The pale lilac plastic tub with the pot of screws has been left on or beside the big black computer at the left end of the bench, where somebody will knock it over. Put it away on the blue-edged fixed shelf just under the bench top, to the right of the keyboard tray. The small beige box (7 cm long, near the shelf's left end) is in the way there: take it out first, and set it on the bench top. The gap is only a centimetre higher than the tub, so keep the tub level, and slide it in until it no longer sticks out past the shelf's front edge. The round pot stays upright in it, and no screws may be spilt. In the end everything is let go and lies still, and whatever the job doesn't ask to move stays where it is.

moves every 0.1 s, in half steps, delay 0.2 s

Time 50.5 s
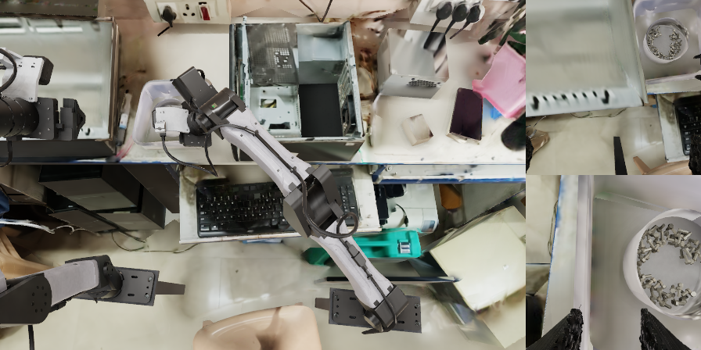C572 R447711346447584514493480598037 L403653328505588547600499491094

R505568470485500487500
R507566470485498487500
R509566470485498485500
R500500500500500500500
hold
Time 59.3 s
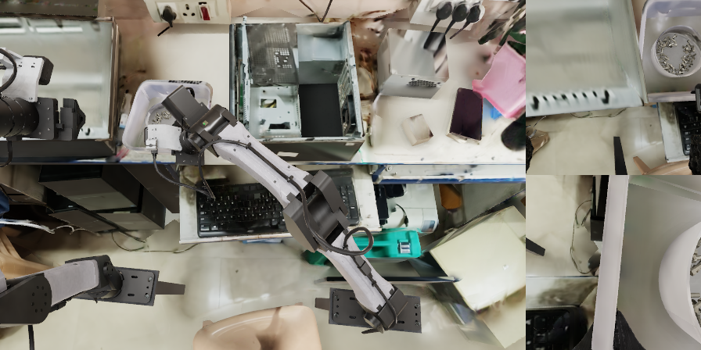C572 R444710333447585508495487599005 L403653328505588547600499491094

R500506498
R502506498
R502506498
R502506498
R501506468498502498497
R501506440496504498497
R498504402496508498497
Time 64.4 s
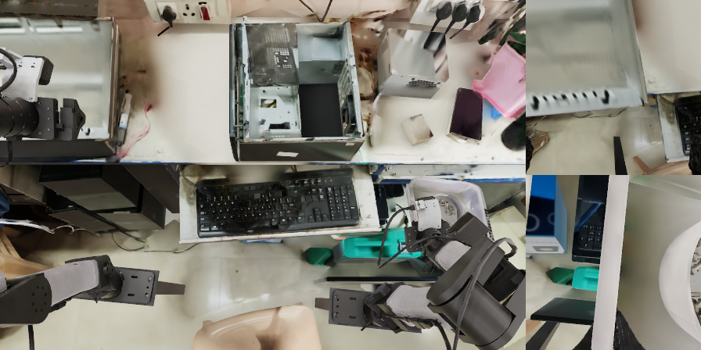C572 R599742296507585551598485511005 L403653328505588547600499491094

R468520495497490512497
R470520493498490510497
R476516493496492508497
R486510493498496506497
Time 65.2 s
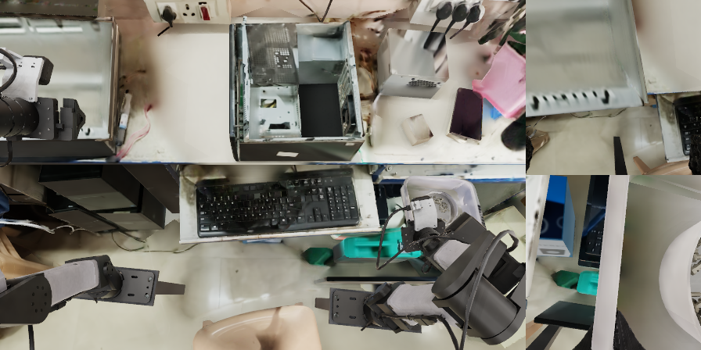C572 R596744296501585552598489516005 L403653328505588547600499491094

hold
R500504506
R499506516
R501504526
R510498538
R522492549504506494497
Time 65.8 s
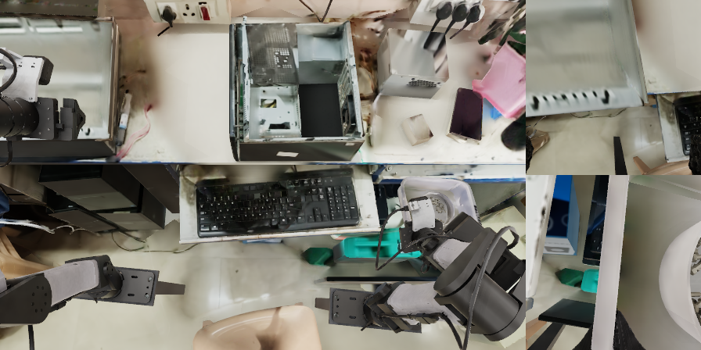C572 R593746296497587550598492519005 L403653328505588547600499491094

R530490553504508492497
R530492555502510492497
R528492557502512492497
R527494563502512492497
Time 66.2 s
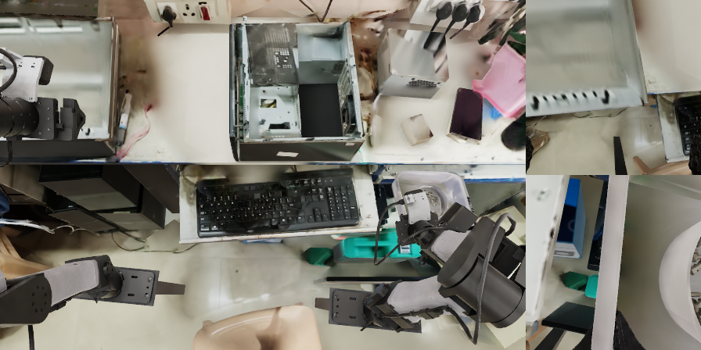C572 R593746302496586550597493521005 L403653328505588547600499491094

R529494569502512492497
R531494577502512492497
R530494581502514492497
R528494583500514494497
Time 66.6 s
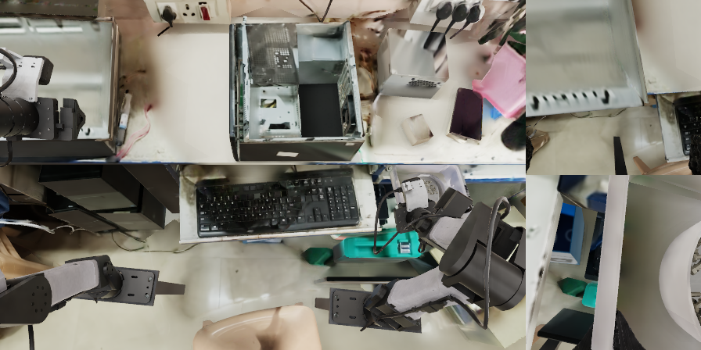C572 R593747311496586551597492522005 L403653328505588547600499491094

R528494583500514494497
R528494581500514494497
R523498571498514496497
R518502541494514498497
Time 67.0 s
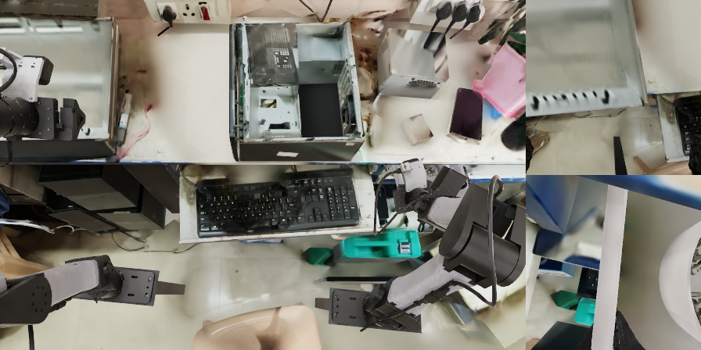C572 R594746325497585553597490522005 L403653328505588547600499491094

R517502517494514498497
R518502501494514496497
R518502499494512496497
R518500501494512496497
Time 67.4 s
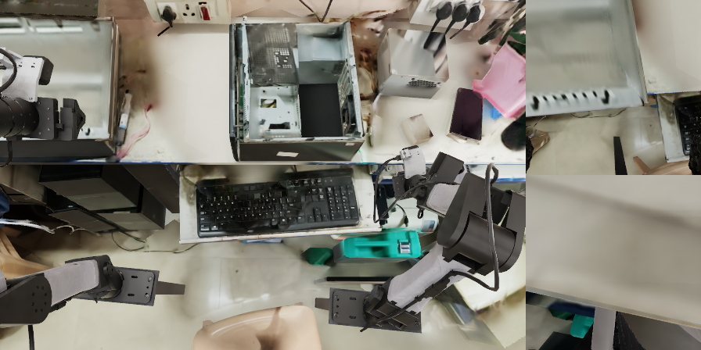C572 R594746330497585553597491521005 L403653328505588547600499491094

R516500501494510496497
R514498503496510496497
R512498505498506496497
R506500502
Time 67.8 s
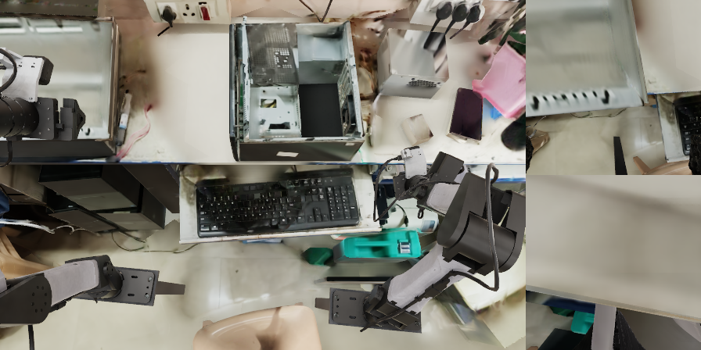C572 R596746330500586551598490517005 L403653328505588547600499491094

hold
hold
hold
hold
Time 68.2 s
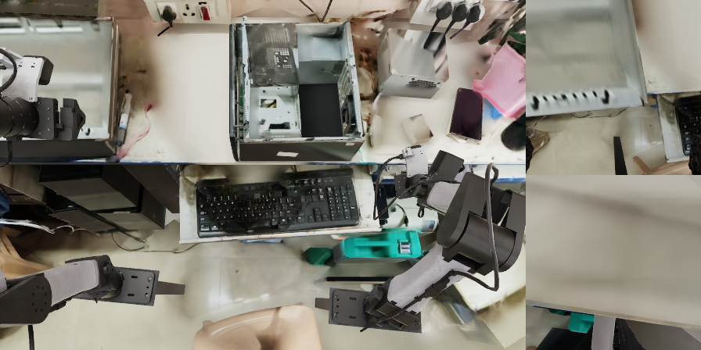C572 R597746330502586550598489516005 L403653328505588547600499491094

R500498502502500500529
R500498502502500500529
R500498500502500500520
R498502498
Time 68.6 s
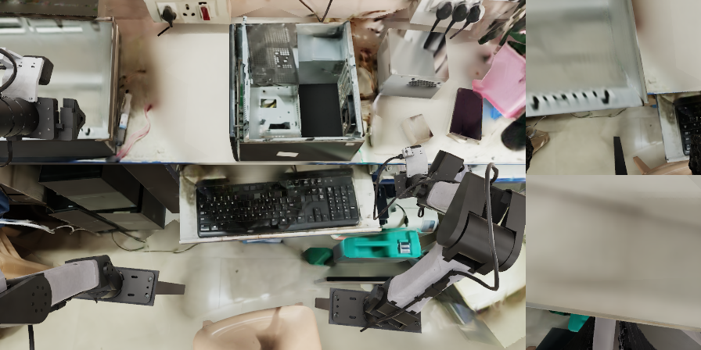C572 R597746330502586551598489516032 L403653328505588547600499491094

R496502496
R496502496
R495476478
R496450462
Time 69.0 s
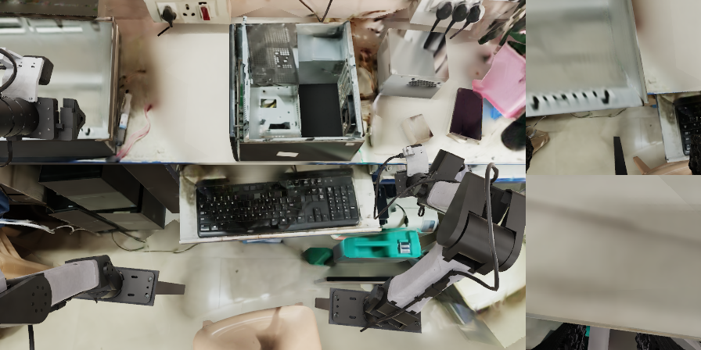C572 R597746331502586552598488516032 L403653328505588547600499491094

R497422440500500504506
R499406428500500504506
R516432409507506512517
R523468393515508521514
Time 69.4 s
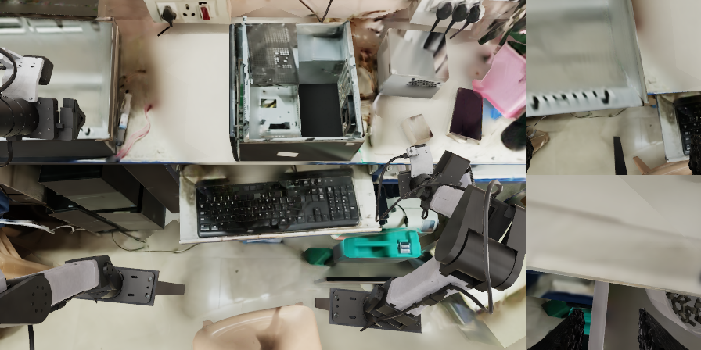C572 R599735327505583555598485513038 L403653328505588547600499491094

R535504381521512527522
R541512390531510529515
R543526434533502519512
R545544472532494509505
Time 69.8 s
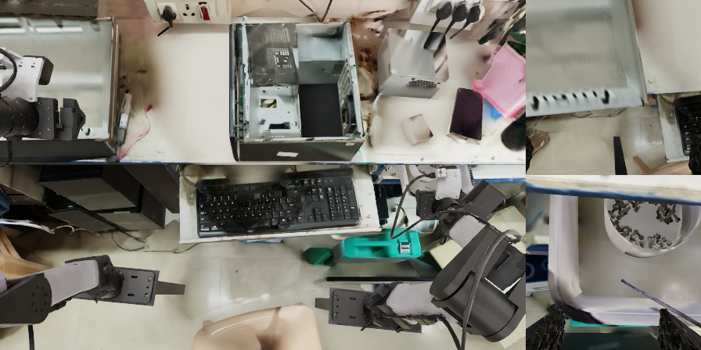C572 R608733308505580560600496497066 L403653328505588547600499491094

R532566503522486505500
R529568519518484501500
R532528547518486493500
R531502565519490489500
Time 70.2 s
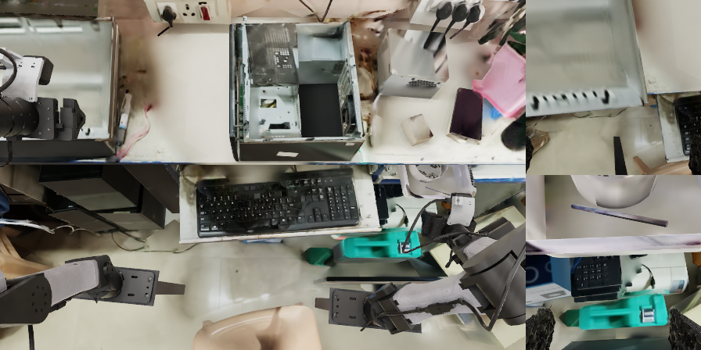C572 R614745302500576565600505494071 L403653328505588547600499491094

R517486577514492491500
R502490580510494496500
R499496578506498502500
R503502574
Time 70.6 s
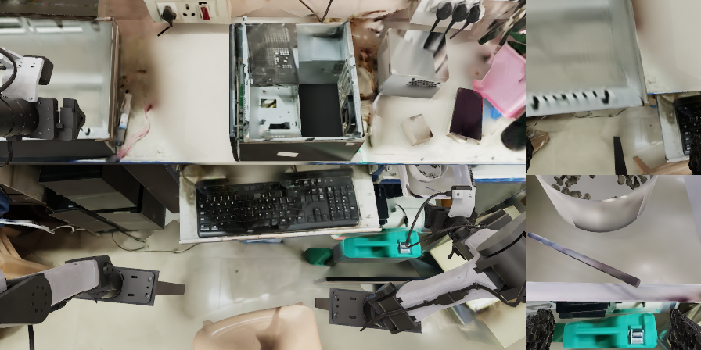C572 R618746313501572570600499500071 L403653328505588547600499491094

R505502576502504504500
R507502576500506504500
R507502574500506504500
R507502570500506504500
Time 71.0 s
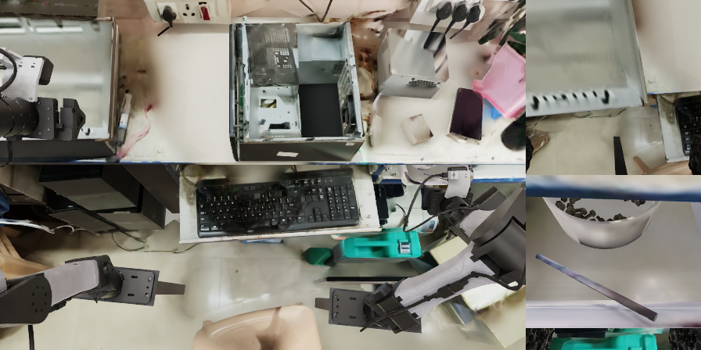C572 R618746326500571571600499501071 L403653328505588547600499491094

R504506542498506504500
R501508516498506504500
R500512498496506506500
R500512494496504506500
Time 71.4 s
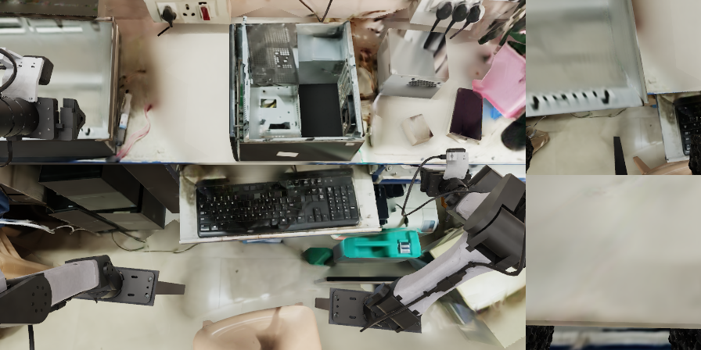C572 R619745335501570572600498501071 L403653328505588547600499491094

R500510494
R500510496
R498510496
R498508496
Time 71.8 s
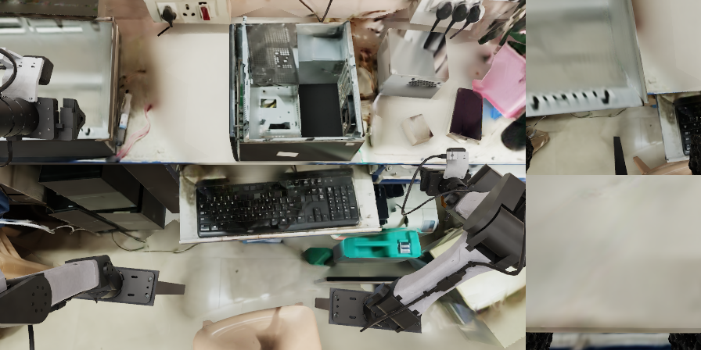C572 R619745335501570571600499499071 L403653328505588547600499491094

R498506496
R498504496
R498502498
R498502498
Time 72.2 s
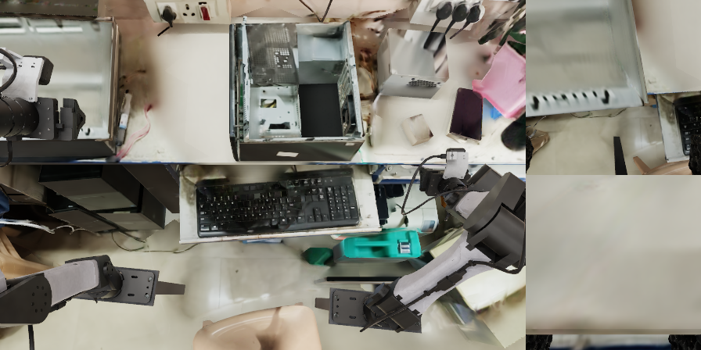C572 R619746335501571571600500499071 L403653328505588547600499491094

hold
hold
hold
R499494478
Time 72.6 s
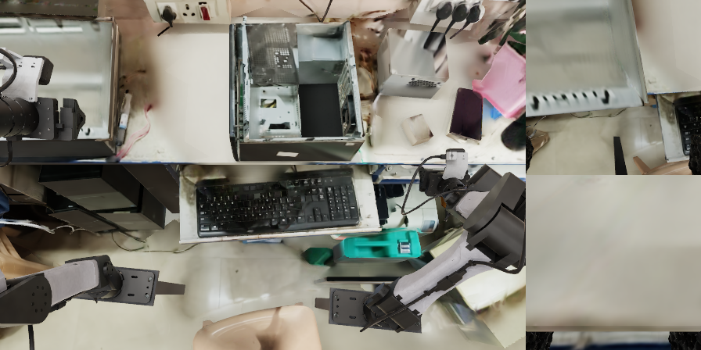C572 R619746335500571570600501499071 L403653328505588547600499491094

R498488456
R497470422502500498507
R494444400504498498507
R496412408508492494515
R496398420510488492512
R483416435508486494512
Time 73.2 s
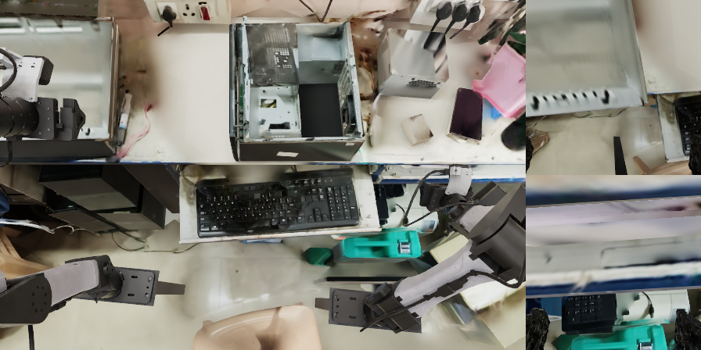C572 R620743320503573568600503493083 L403653328505588547600499491094

R471440441504486500506
R464470460502486504500
R465486476502488504500
R468492489502488504500
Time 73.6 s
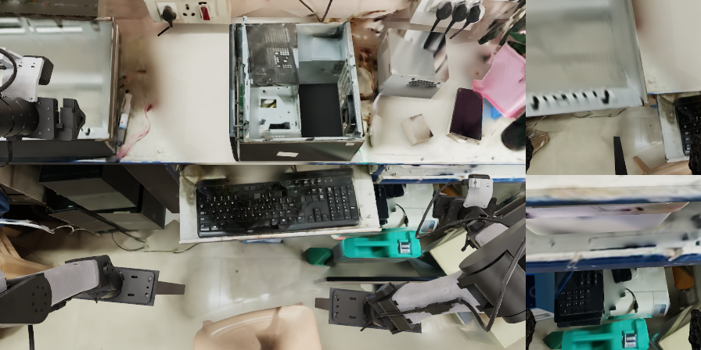C572 R622732311505572570600499494094 L403653328505588547600499491094

R474490493504490502500
R480486497506492500500
R484482499508492498500
R488484499506494498500
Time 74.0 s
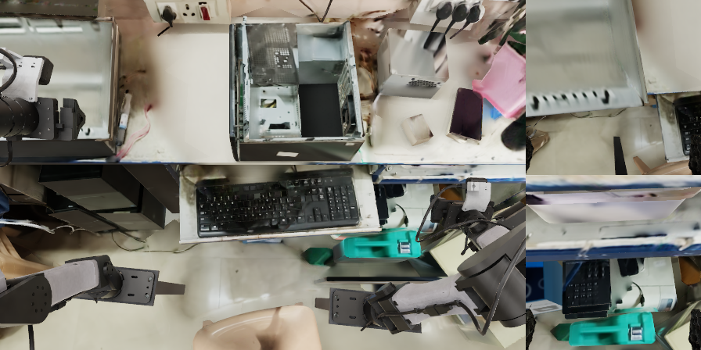C572 R620733310502573569600501496094 L403653328505588547600499491094

R494488500504496498500
R496494500
hold
hold
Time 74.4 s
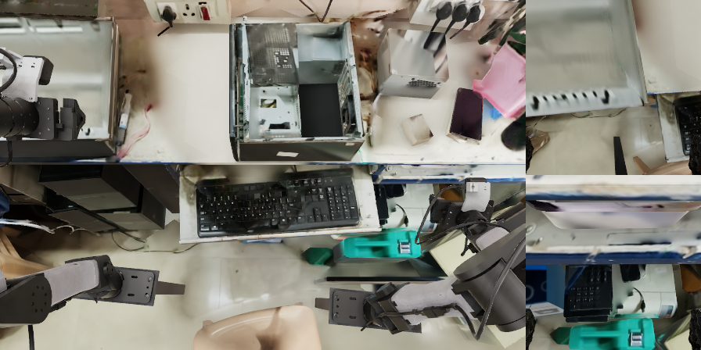C572 R618731310501571571600500499094 L403653328505588547600499491094

hold
hold
hold
hold
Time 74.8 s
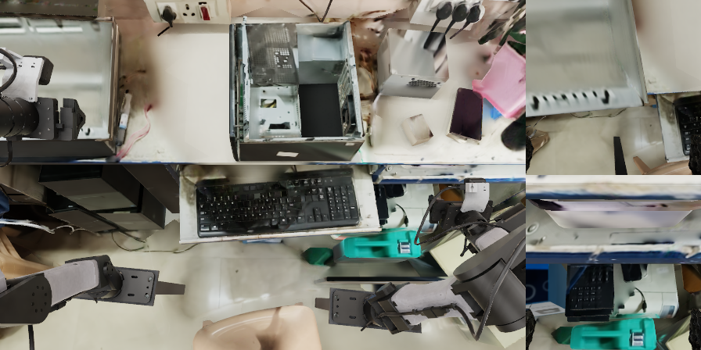C572 R618731310500571571600501499094 L403653328505588547600499491094

hold
hold
hold
hold
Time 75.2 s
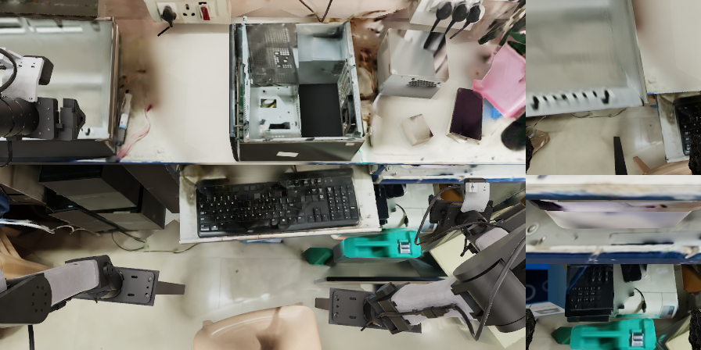C572 R618731310500571571600501499094 L403653328505588547600499491094

hold
hold
hold
hold
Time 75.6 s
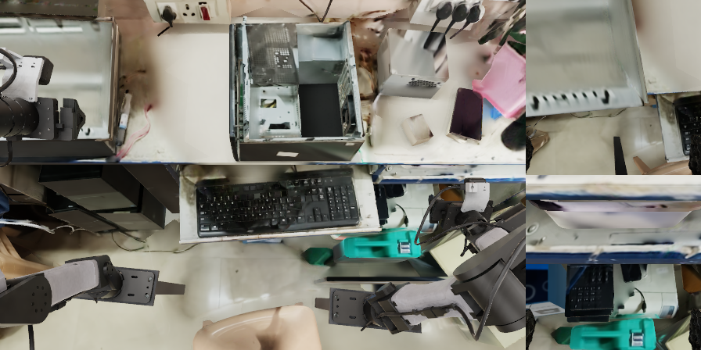C572 R618731310500571571600501499094 L403653328505588547600499491094

hold
hold
hold
hold
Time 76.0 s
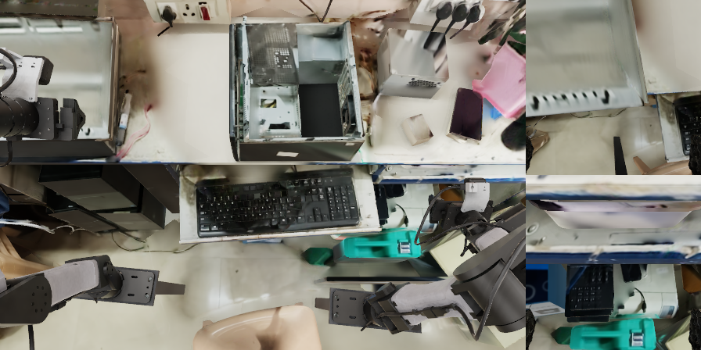C572 R618731310500571571600501499094 L403653328505588547600499491094

done
